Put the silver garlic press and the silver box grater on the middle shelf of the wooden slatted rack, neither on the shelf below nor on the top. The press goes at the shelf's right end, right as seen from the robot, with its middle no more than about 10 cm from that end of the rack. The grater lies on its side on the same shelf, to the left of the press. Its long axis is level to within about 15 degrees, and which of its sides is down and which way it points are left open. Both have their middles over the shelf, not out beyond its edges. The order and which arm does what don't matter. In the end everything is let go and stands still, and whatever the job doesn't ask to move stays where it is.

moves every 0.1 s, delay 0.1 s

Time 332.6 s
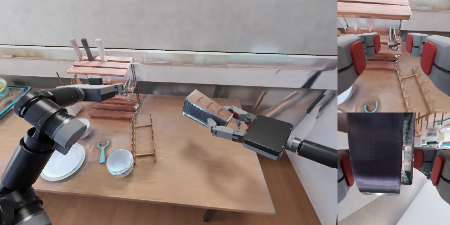C545 R543622367427523565434499425044e592623251 L434609401507551586600500492060e404604283 E500545

hold
hold
hold
hold
hold
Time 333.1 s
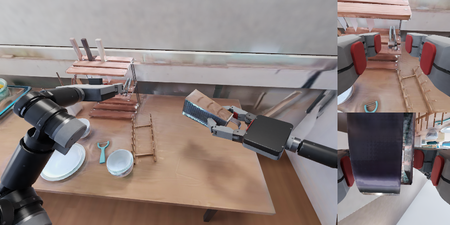C545 R543622367427523565434499425044e592623251 L434609401507551586600500492058e404604283 E500545

hold
hold
hold
hold
hold
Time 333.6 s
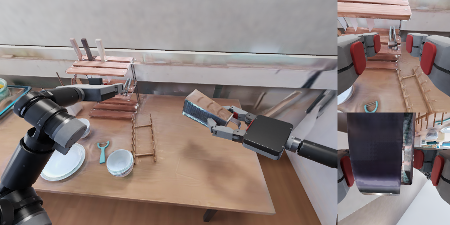C545 R543622367427523565434499425044e592623251 L434609401507551586600500492060e404604283 E500545

hold
hold
hold
hold
hold
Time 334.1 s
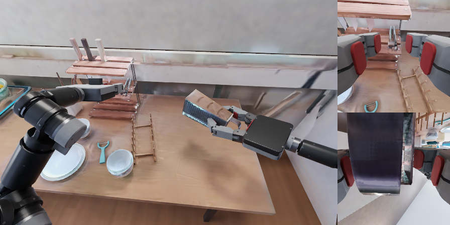C545 R543622367427523565434499425044e592623251 L434609401507551586600500492058e404604283 E500545

hold
hold
hold
hold
hold
